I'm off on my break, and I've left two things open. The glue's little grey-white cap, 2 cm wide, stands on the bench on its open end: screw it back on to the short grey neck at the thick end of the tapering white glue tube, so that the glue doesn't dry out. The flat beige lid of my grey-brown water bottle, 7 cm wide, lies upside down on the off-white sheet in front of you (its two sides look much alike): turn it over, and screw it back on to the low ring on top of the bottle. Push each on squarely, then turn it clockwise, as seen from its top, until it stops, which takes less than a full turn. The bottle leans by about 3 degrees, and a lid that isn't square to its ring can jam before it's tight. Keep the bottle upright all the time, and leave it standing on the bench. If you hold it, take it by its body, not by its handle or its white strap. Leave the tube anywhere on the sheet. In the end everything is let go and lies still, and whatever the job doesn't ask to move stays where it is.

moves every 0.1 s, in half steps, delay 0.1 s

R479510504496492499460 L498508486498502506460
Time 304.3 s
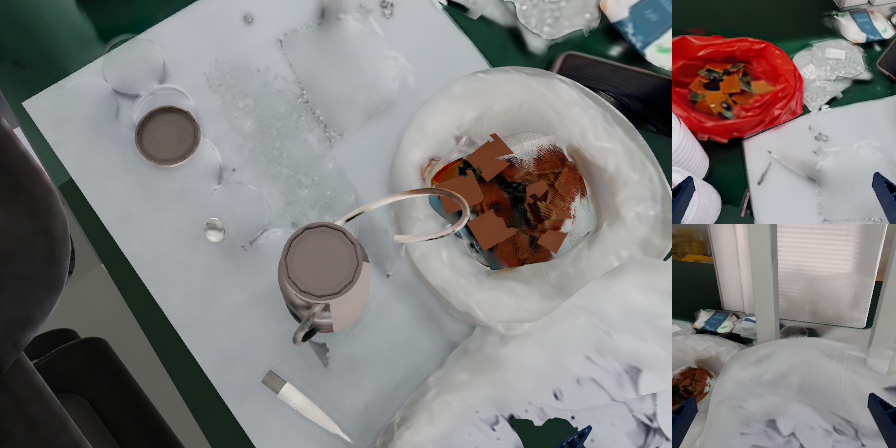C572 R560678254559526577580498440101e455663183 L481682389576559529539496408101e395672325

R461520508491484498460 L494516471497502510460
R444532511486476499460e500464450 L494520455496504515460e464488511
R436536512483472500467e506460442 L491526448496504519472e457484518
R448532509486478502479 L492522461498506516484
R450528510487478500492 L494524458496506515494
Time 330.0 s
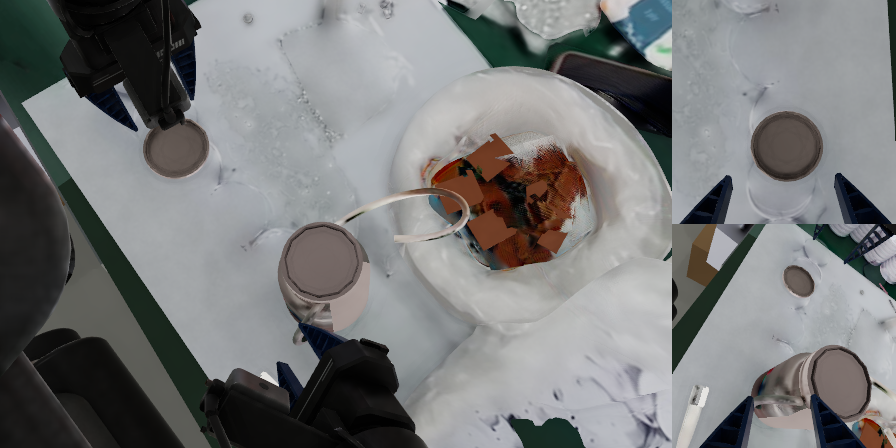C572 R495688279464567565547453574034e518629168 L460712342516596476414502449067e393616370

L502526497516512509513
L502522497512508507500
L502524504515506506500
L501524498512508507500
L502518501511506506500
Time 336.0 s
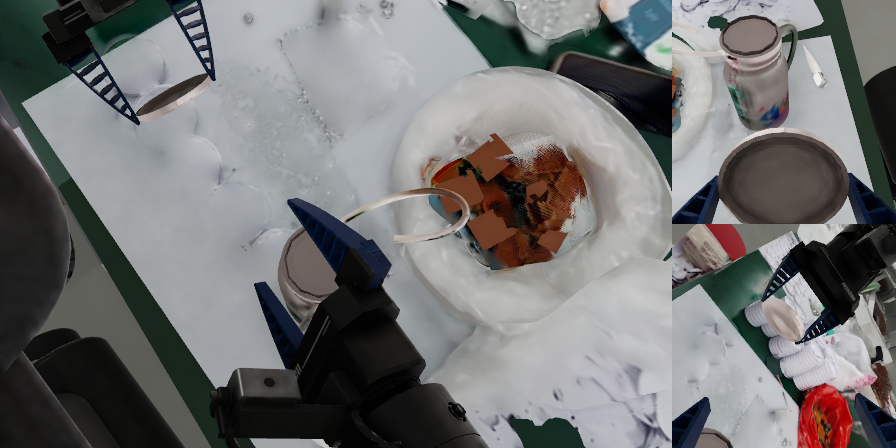C572 R492671297449527582532417547086e509649175 L469684332547557433416506447070e381612367

R490488533519492502500 L520458477468494483490
R489488532520492500500 L522460477468494483490
R488488533520492500500 L524462475469494482490
R489490532517492500500 L524466475470494483490e494558485
R492492521512494501500 L515480486480496490490e494542488
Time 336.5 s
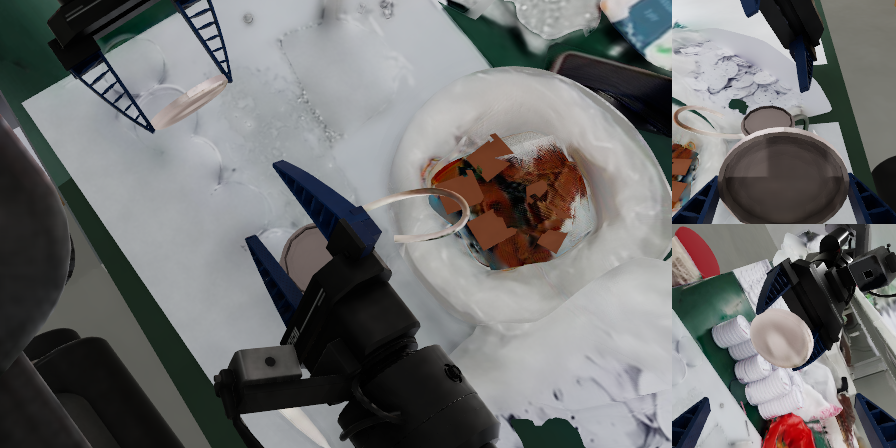C572 R490669304443512581529410533086e506658184 L474673325557528423419504442070e380621365

R492494517510496500500 L514484488484496491490
R491496518510496500500 L515484486484496491490
R491494518510494500500 L514484485484496491490
R494496515509496502500 L512488491486496492490
R497496510504498501500 L506492495491498496490
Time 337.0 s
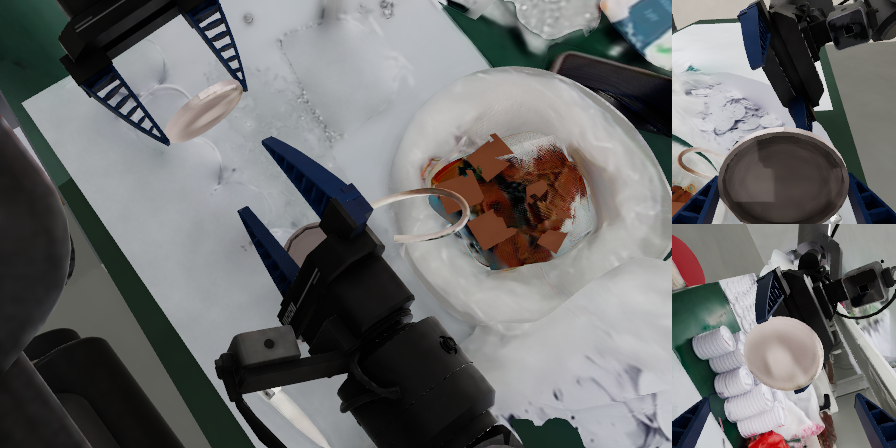C572 R488668309440505580528407526086e505662190 L478669321561511422421501439070e379629363

R495498506504498501500 L506494495494498495490
R494496508506496499500 L506494495494498495490
R496498509 L508494493492498497490
R496496509506496499500 L508494493492498497490
R494498508506496499500 L508494493492498494490
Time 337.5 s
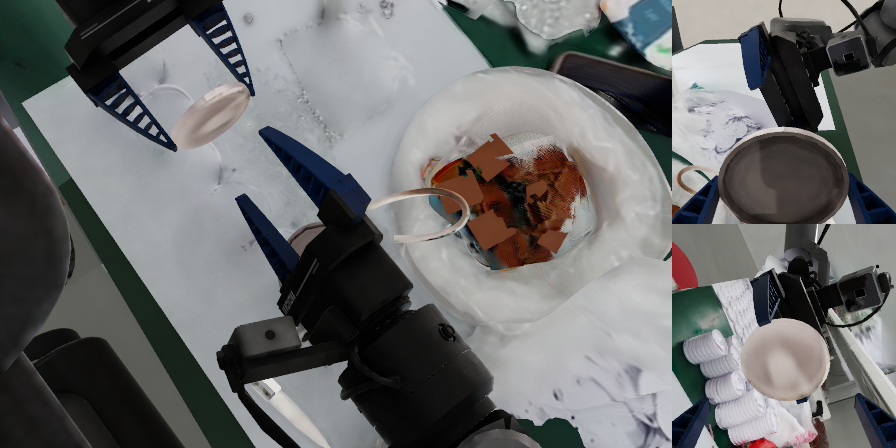C572 R487667311439502579527407523086e504664193 L479667320562504422422500438070e380633362

R495498506 L505496496495500496490
R498498503
hold
hold
R497496500
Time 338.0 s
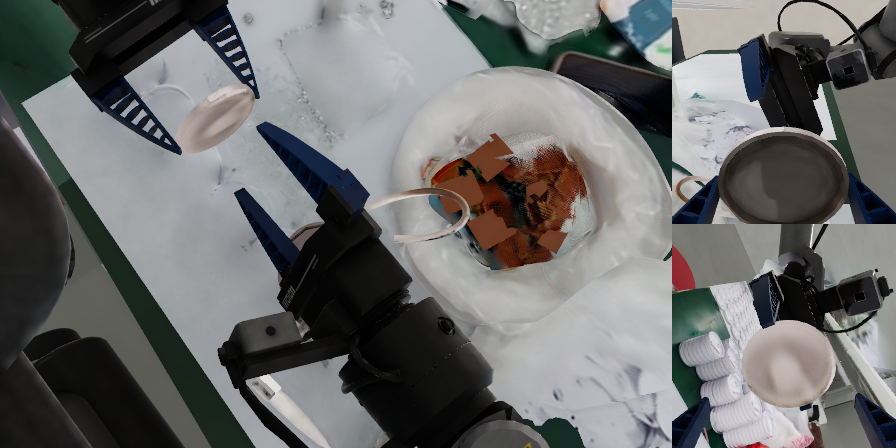C572 R487667312438501579527406522086e504665195 L480667319562500422422500438070e380635361

R497496500
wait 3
R489498512
R482498521
R480496523
R486498519
R492498511
R493498510
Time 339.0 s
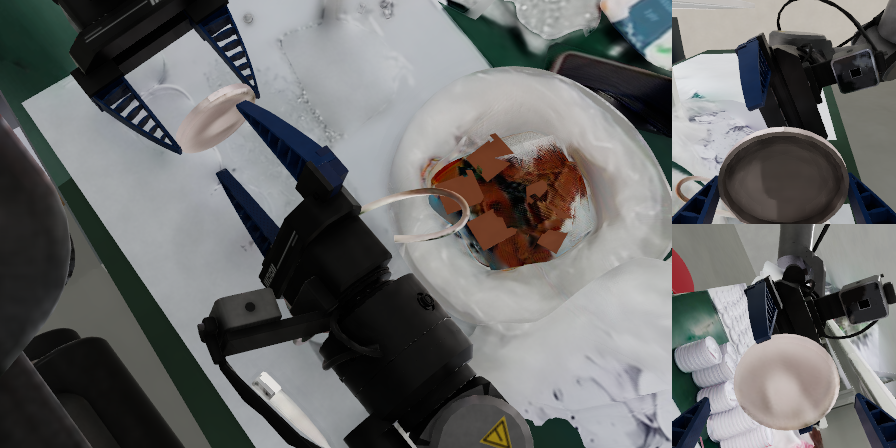C572 R483667316438501578527406522086e504666198 L480667319562500422422500438070e381635361

R493500510
R492500511
R493500510
R493500510
R496500509
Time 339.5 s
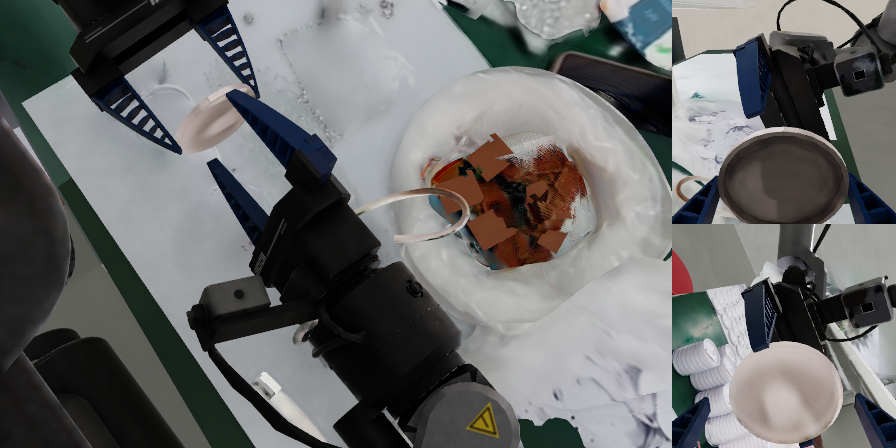C572 R481667318438501578527406522086e504667199 L480667319562500422422500438070e381635361

R496498509
R498500506502502501460
R499500502502502501460
R501502498500502500460
R503502500500500500460
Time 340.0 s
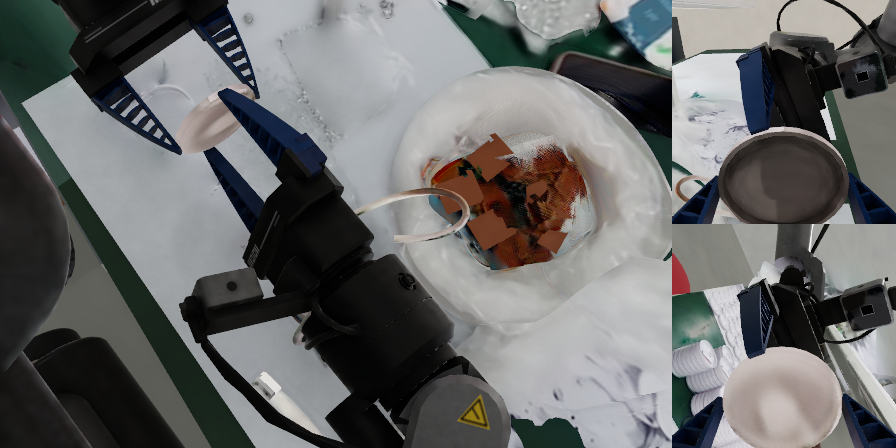C572 R480666319438500578527406521069e503667200 L480667319562500422422500438070e381635361

R503502500500500500460
R503502500500500500460
hold
hold
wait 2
L500500500500500500515
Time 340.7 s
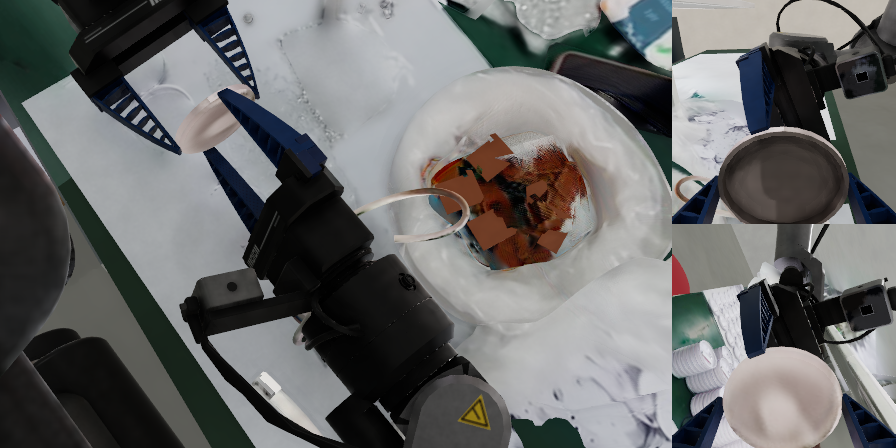C572 R480666319438499578527406521069e503667200 L480667319562500422422500438070e381635361

L500500500500500500515
L500500500500500500513
hold
hold
hold
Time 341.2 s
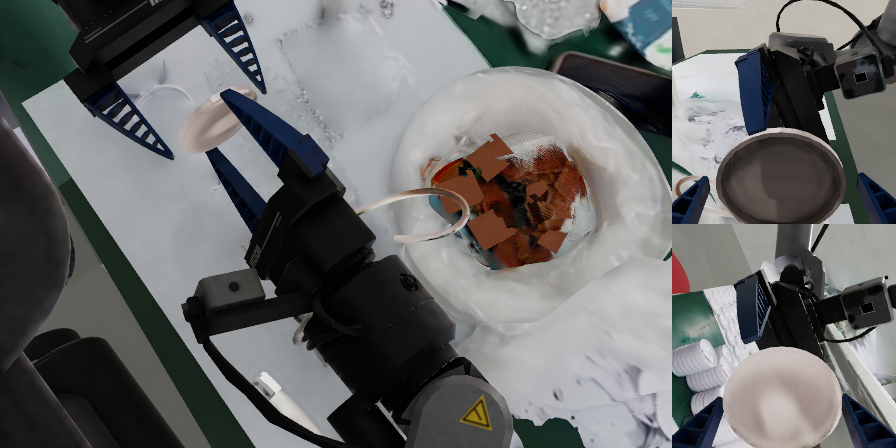C572 R481666319438500578527406521069e504667200 L480667319562500422422500438084e381635361

hold
R508502489496498495490 L495504506500500500517
R517502478494496491490 L490508513502500501517
R521502476491490478490 L492520517503502500510
R520502477490486470490 L495532516
R522498481489484464490 L501538508502502501500
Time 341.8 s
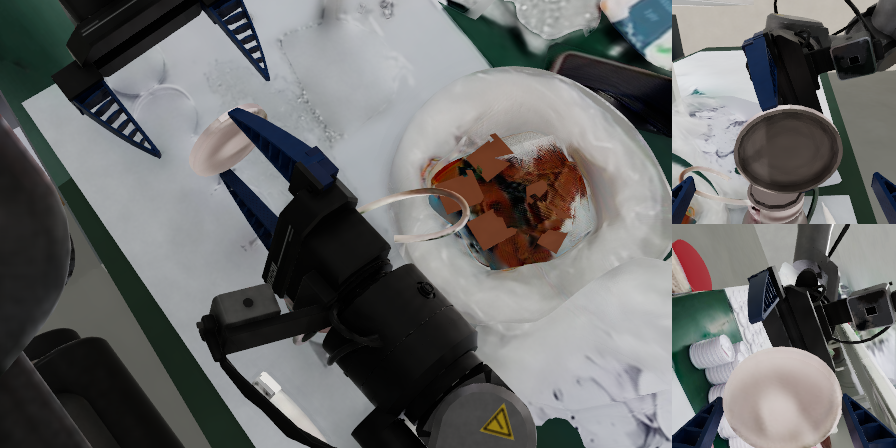C572 R483668315435510575517405527069e509663198 L479669322562501421421501438101e381636361

R522500481488484466490 L502538504
R520502483488484466490 L504538501503502500500
R520504483488484466490 L506538499
R519504482488482466490 L507538498
R519504484488484466490 L508538496502502501500
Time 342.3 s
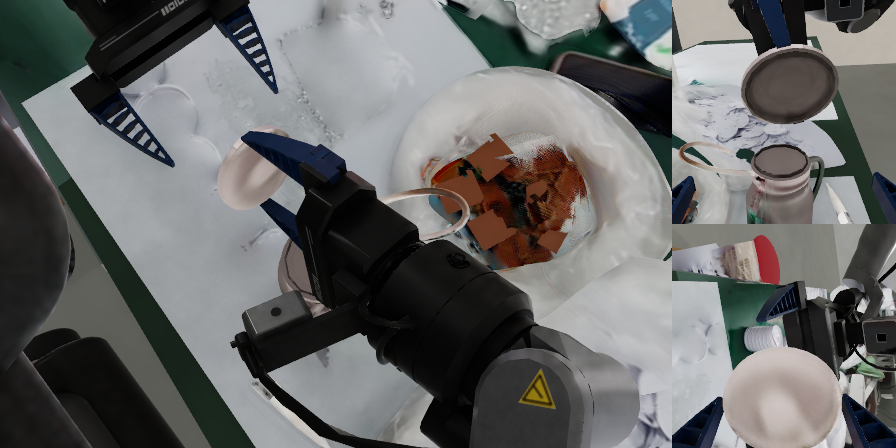C572 R489669310432537563485409538069e523653201 L480679323561503421421502439101e386642360

R518506486488484466490 L509538494
R518506486488484466490 L511536496502504501500
R518508486488484466490 L509538494
R518508486488482466490 L512536494
R517508488488482466490e539440532 L510538493
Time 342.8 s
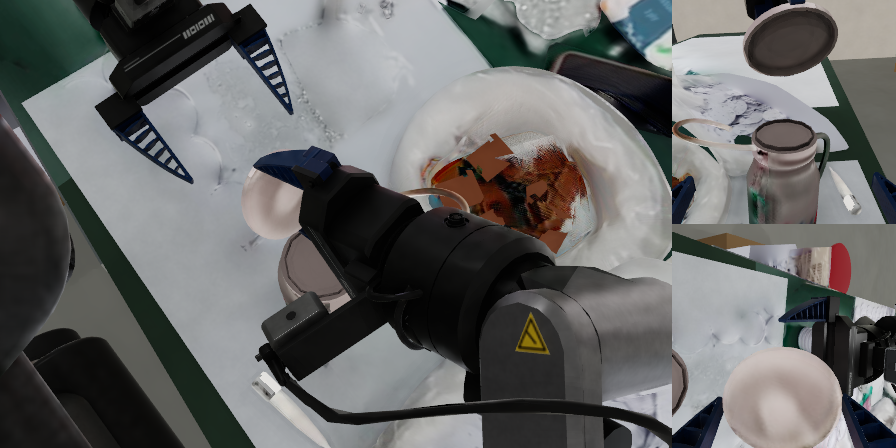C572 R493672305439563548454423544069e533642207 L483688322560504420420502440101e392647358

R517508490488484466490e539432532 L512536491501502498500
R518510489488484466490 L510536490
R516512489488484466490 L511536488502502501500
R514512491488484466490 L511536488
R510512493487482468490e520440547 L514534488
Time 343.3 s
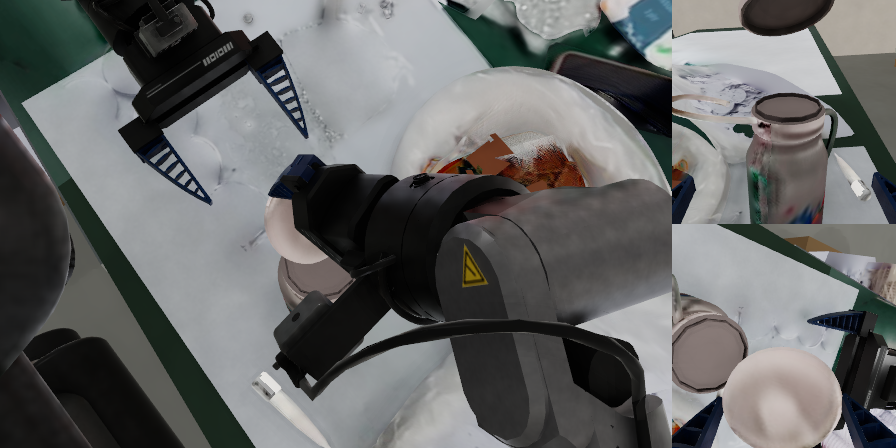C572 R498675302455584532429445544069e540630216 L486697321560505420420503441101e398653355

R509514494487482468490e517434550 L512536487502504501500
R515514494486484465490 L514534485
R509516494488482466490 L515532486
R504516498490482470490 L514530485
R501510498492490481490e502452537 L508520489
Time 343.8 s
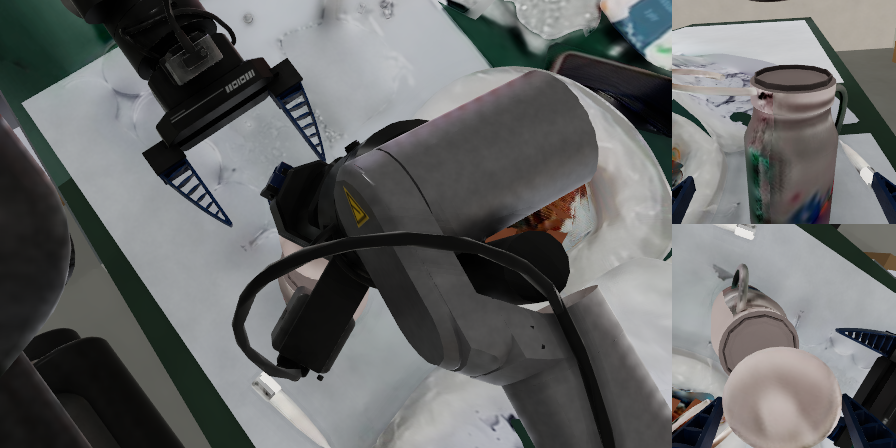C572 R501679300478596516411473537069e542620228 L490706318558506419419503442101e406657352

R500508500494492485490e502444534 L507516488503502500500
R510508500494492481490 L507516488
R506508499494492481490 L507516488
R500508500495492486490 L504512491
R499504502496494492490e496458522 L503508492
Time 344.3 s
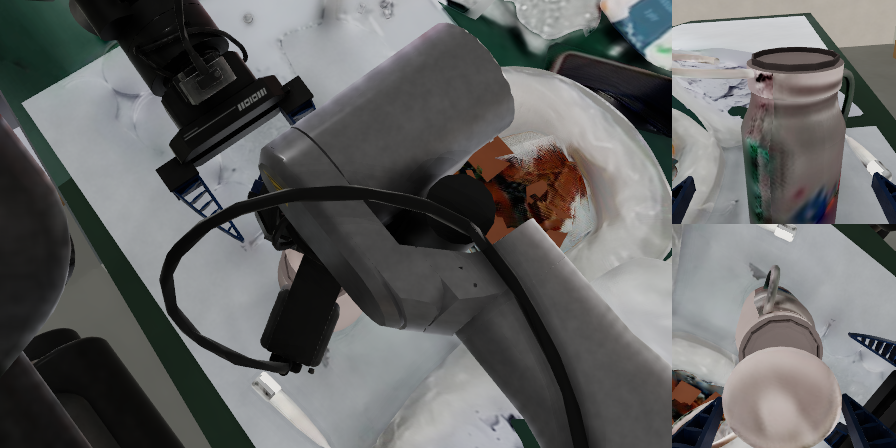C572 R501682299491599509406489531069e542612236 L492710316558507419419504442101e410659350

R500504500496496492490e496450522 L503506492
R509502502497496488490 L503508490
R504506501497494488490 L503508490
R500508500497494490490 L503508490502502501500e513496502
R500504500498498493490e494468515 L502506494e512494504
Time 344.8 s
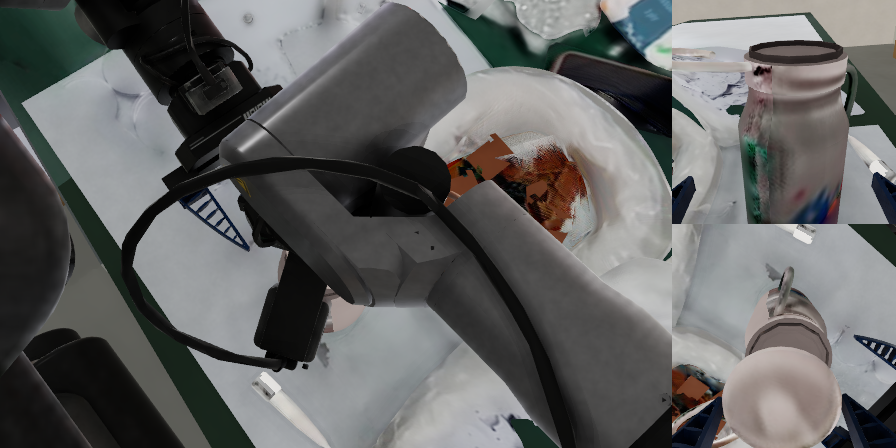C572 R501684299499600505404497527069e540606241 L493712314558507419419504442101e412660349

Re496468509 L500504497
R503496502
hold
hold
hold
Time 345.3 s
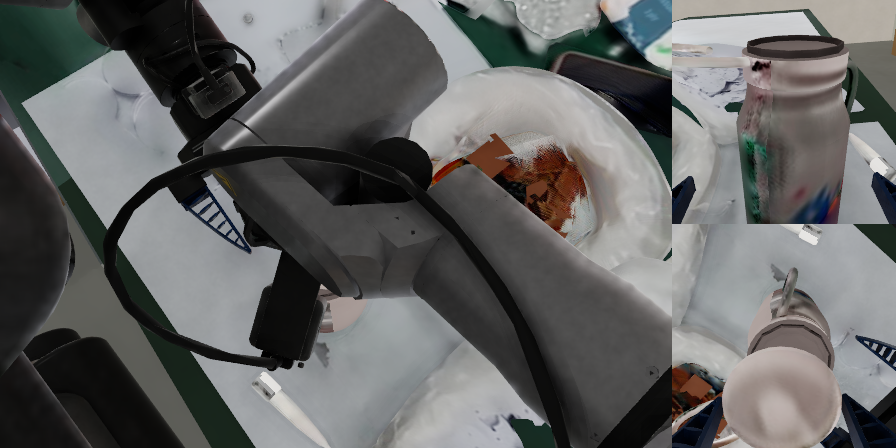C572 R501684299501600505404500527069e539602244 L493712314557508419418504443101e413659349

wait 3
R497514500 L511500476
R496526499 L521502456
R492530497 L520502450
R494518495e495478506 L509504472
R495516496e495470506 L508502479
R504512501 L511504478
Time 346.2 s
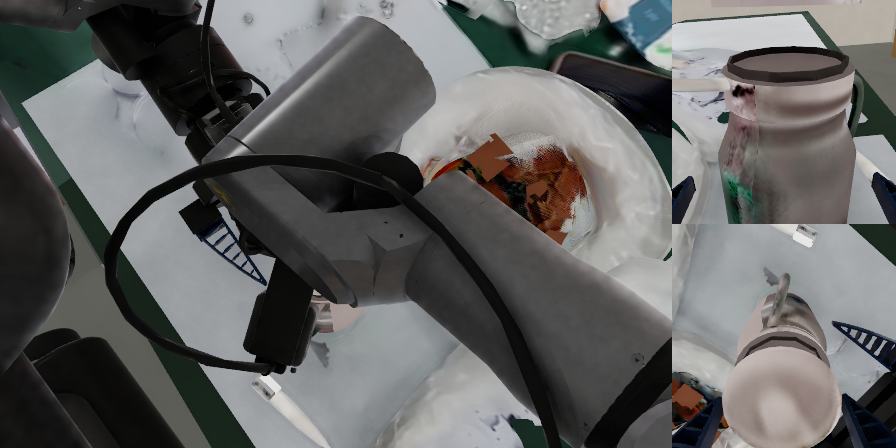C572 R500689299500600505404499527069e539602245 L497712306557508419418504443101e413661348

R503514500 L511502476
R497512500 L509504482
R497512498e496488505 L506504485
R497512498e496486505 L505504486
R503506500 L504502491
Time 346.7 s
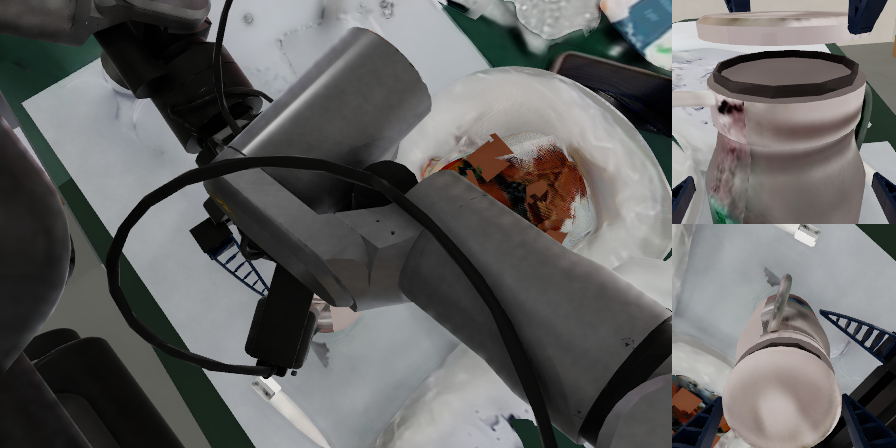C572 R500692299501600505404499527069e538600246 L500713302557508418418504443101e414662346

R500506500 L504502491
R499506502 L504502491
R497508500 L506502489
R498508499 L504502491
R498506499 L502502494500502500460
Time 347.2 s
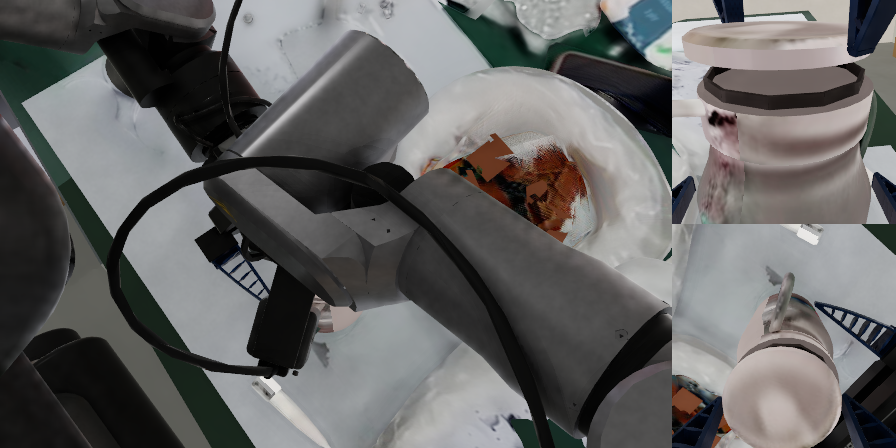C572 R500693300501600505404500527069e538600247 L501713299557508419418504443101e414662346

Re499492502 L501502498500502500460
Re499492502 L500502500500500500460
L500502500500500500460
L500502500500500500460
L500502500500500500460
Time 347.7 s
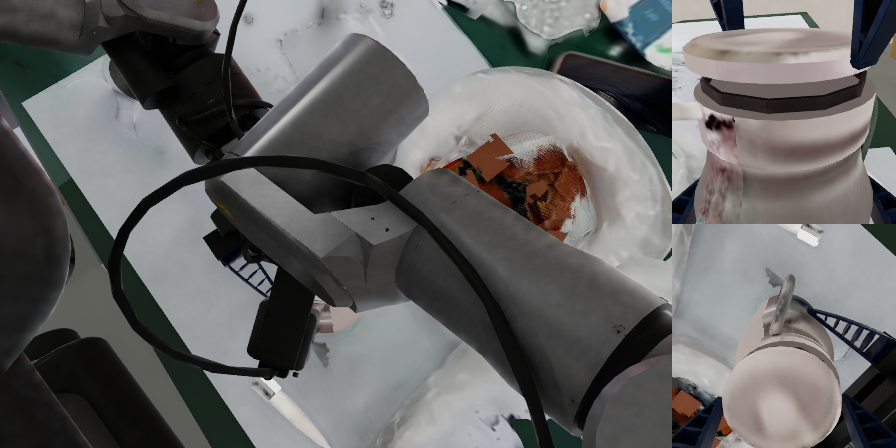C572 R500693299501600505404500527069e538599247 L502713299557507418418504443086e415662345

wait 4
R500502500
R497506500
R497508500
R500510500
R501510498
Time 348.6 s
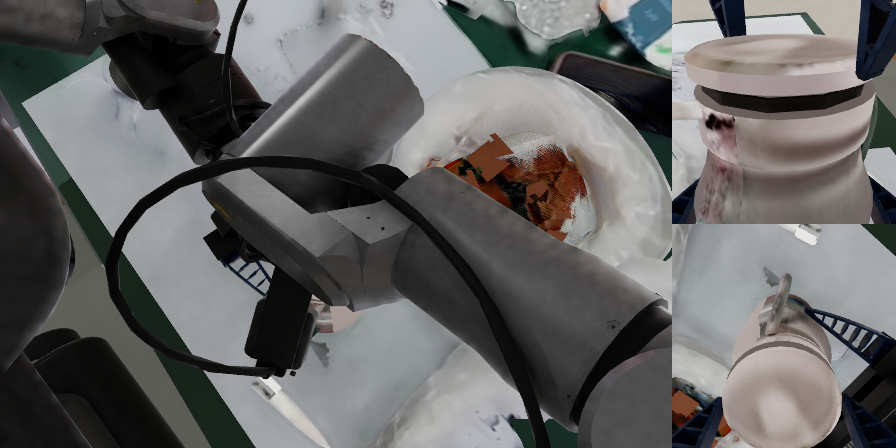C572 R500694300501600505404500527069e537599248 L502713299557507418418504443086e415662345

R500510500
R500508500
R500506500
R500506500
R500506500
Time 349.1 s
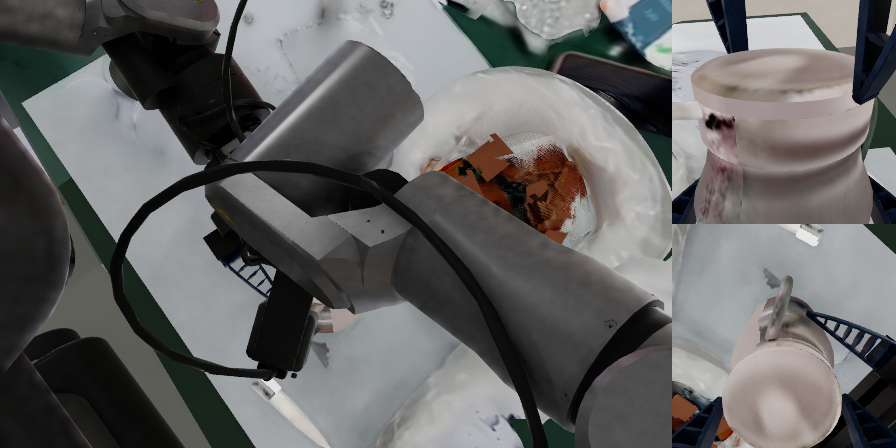C572 R500696300501600505404500527069e537601248 L502713299557507418418504443086e416662345

R500506500
R500508500
R500508500
R500500500
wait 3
R500500500500516500490
R500498500502532501490
R500498500500552503490
R501498498500568503490
R501500498502574504490
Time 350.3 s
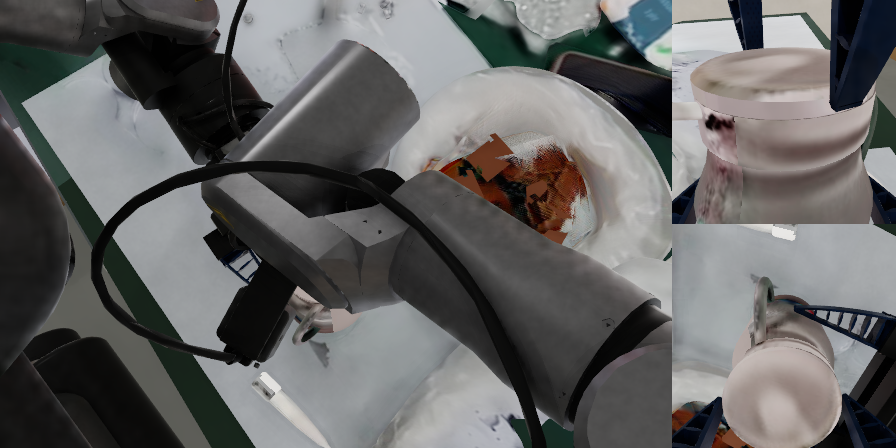C572 R500696300501600505416498555069e537601248 L502713299557507418418504443086e416662345

R500500500502574504490
R500500500502574504490
R500500500500574503490
R501498498500572503490
R501498498500574503490
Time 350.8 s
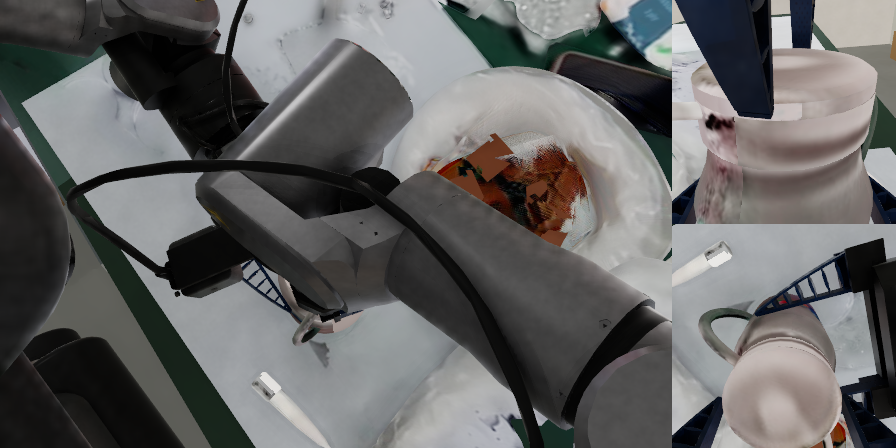C572 R500696299501600505472496596069e537602248 L502713299557507418418504443086e416662345

R501500498500556503490
R500500500502538501490
R502500501502528501490
R503498500500520500490
R503498500499516502490
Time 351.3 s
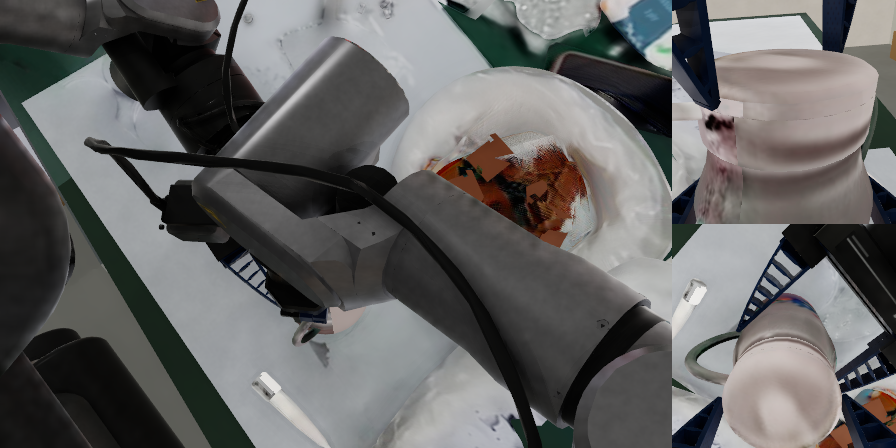C572 R500696299502600505513495599069e537603249 L502713299557507418418504444086e416662345

R502498501500514500490
R502500501500516500490e498486503
R503500500500516500490e498484503
R500500500500500500490
R500500500500500500490
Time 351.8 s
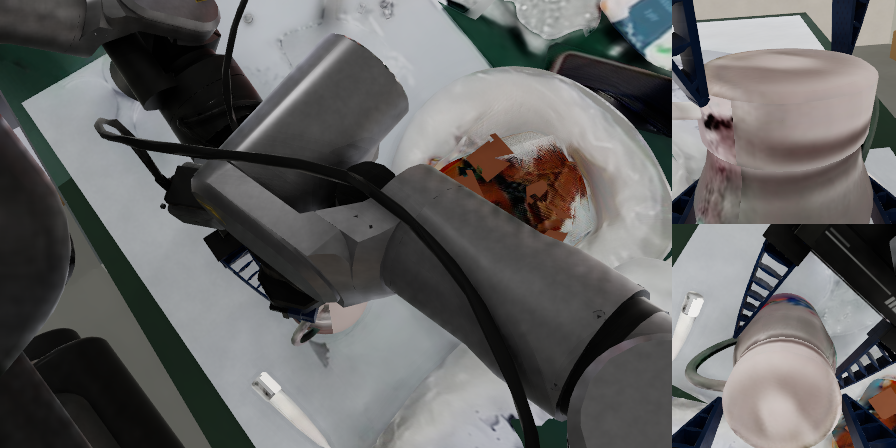C572 R500696299502600505524495597069e537602249 L502713299557507418418504444086e416662345

hold
hold
hold
hold
R500500500500500500517 L499500502500500500516
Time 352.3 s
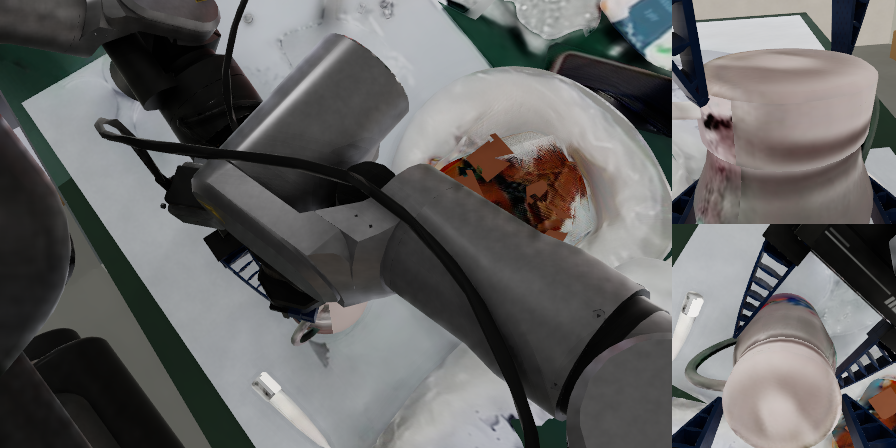C572 R500696299502600505524495597069e537602249 L502713299557507418418504444086e416662345

R500500500500500500517 L499500502500500500516
R500500500500500500515 L499500502500500500514
L501494496
L501494496
L500496497
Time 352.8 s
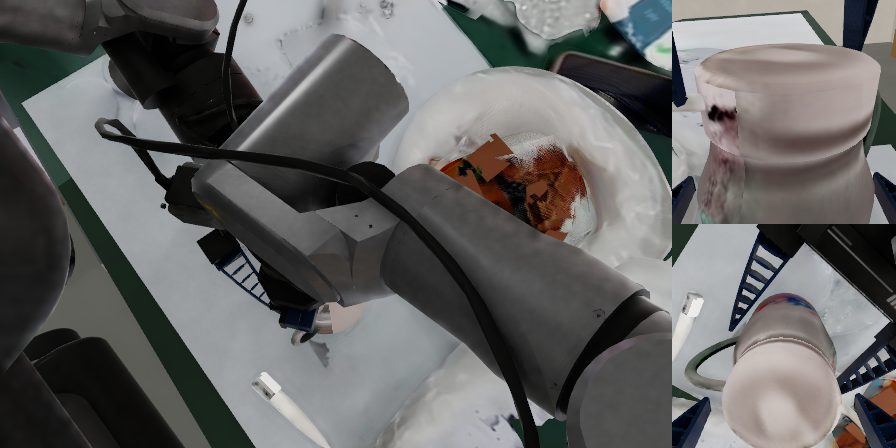C572 R500696299502600505524495597085e537602249 L502713299557508418418504443101e415662345

hold
R500488500 L489498514
R500476500 L478496529
R502462501 L476498542
R503460500 L477496540
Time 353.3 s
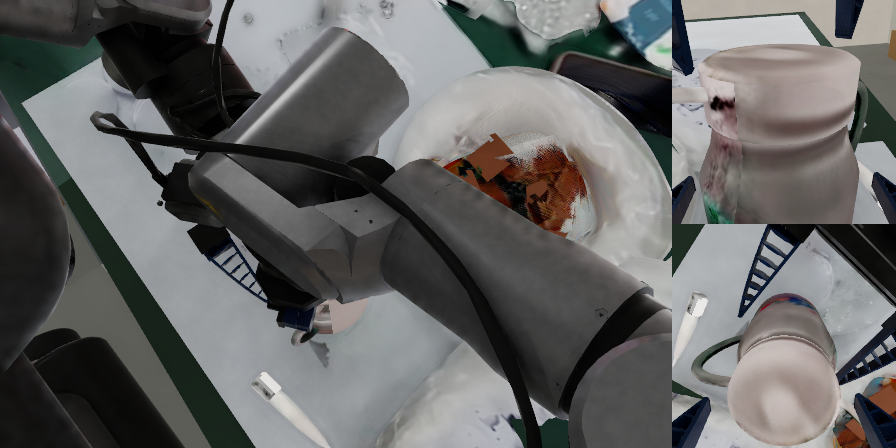C572 R500693299501600504524496597085e537600249 L498713302556507418417504444101e414662346

R502464501 L481496536
R502474501 L486496525
R502478501e497472498 L490498520
R503480500e495470496 L491498518
R504482501 L492498517
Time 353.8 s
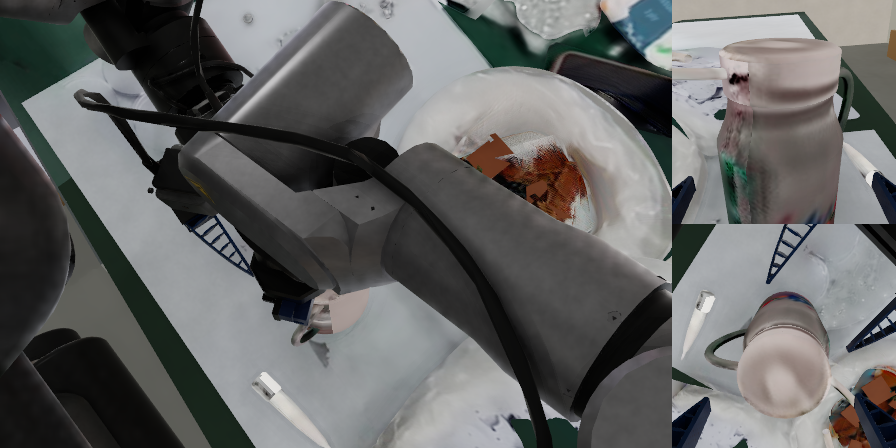C572 R499686299501600505524495597085e537595248 L494712309556507418417503444101e412660348

R503486500 L494496515
R501488498 L495496514
R503486500 L495498514
R502486501 L496498512
R502488501e496480499 L496498512
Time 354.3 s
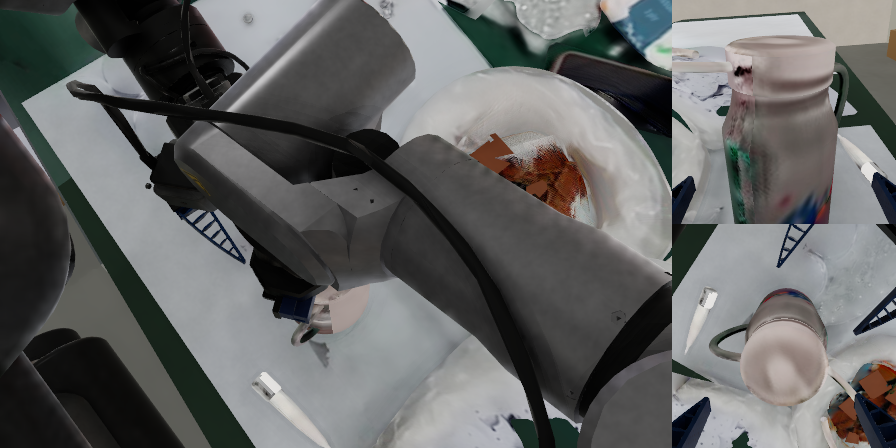C572 R500683298501600505524495597085e536592247 L492712312556508418417503444101e412659349

R502492501e496482499 L498498509
R504496501 L501498506
L503496502
L503496502
L503498502
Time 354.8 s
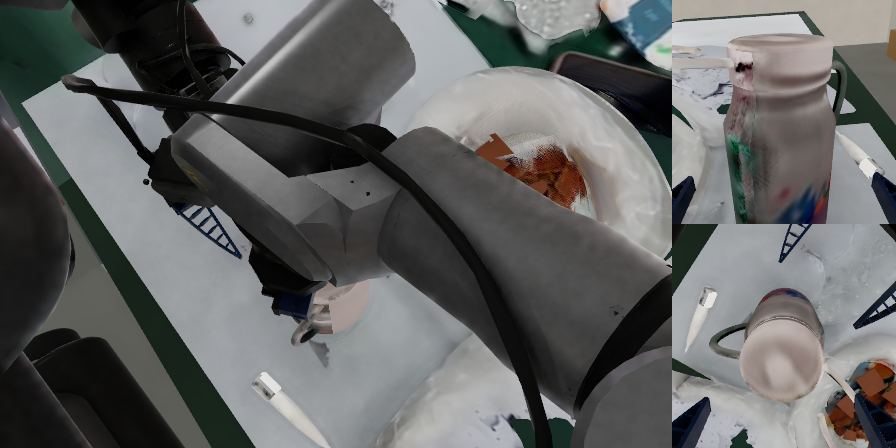C572 R500682299501600505524495597085e535589247 L491712313556508418417503444101e412659349

hold
hold
hold
hold
hold
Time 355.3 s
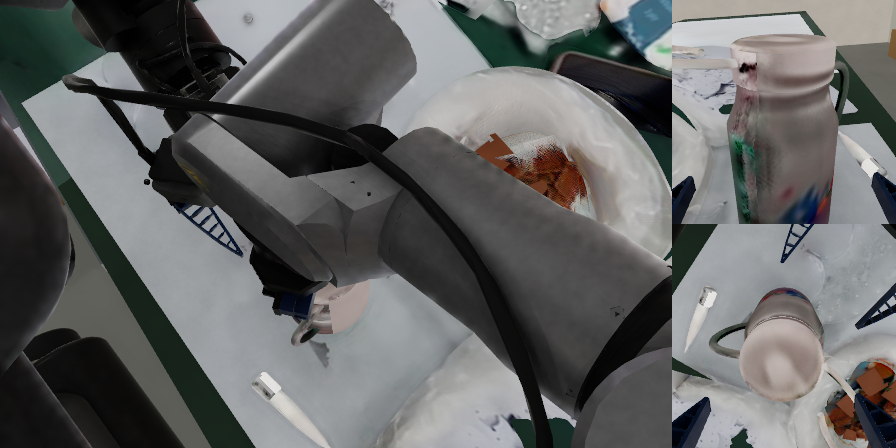C572 R500682299501600505524495597085e536589247 L492712313557508418418504443101e412659349

hold
hold
hold
hold
hold
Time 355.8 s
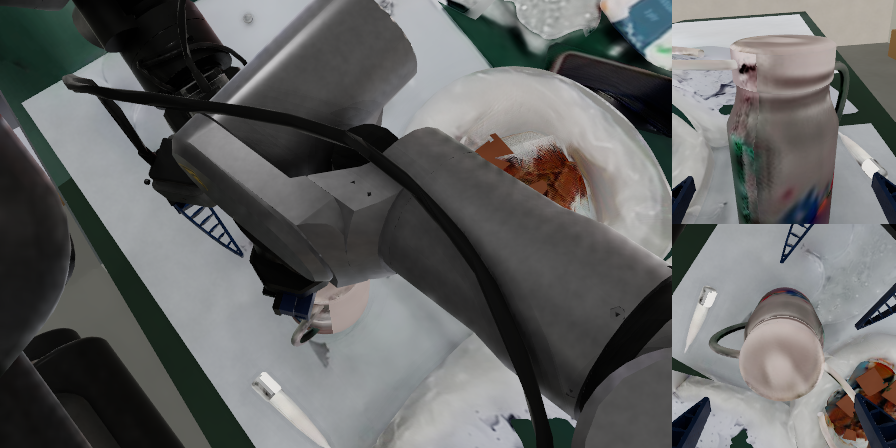C572 R500682299501600505524495597085e536589247 L492712313557507418418504443101e412659349

hold
hold
hold
hold
hold
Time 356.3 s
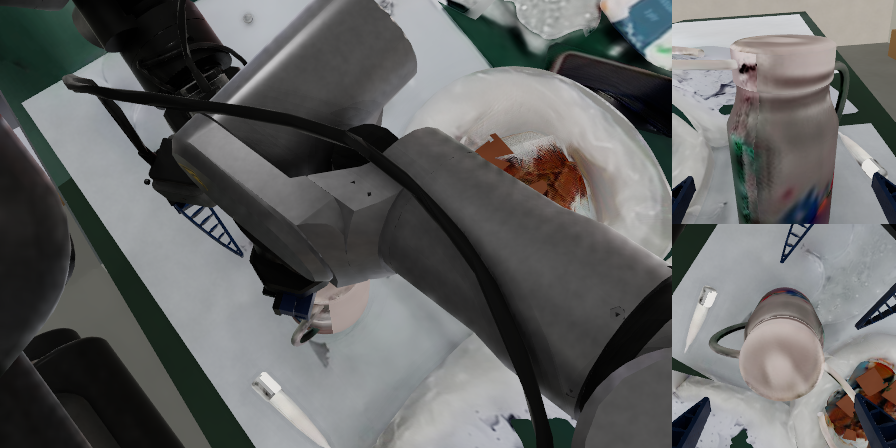C572 R500682299501600505524495597085e536589247 L492712313557508418418504443101e412659349

done
